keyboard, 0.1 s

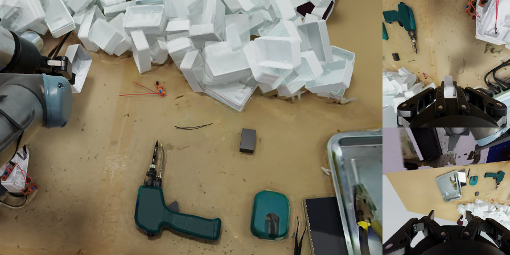R 391 493 184, 9 89 45, -98 -1 22, 88. L -253 794 512, 37 89 27, -93 34 14, 28. Camera 897, 0 89 45, 100 0 0

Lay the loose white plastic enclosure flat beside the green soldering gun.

L> d14 f10 s24 k1 e3 l4 x28
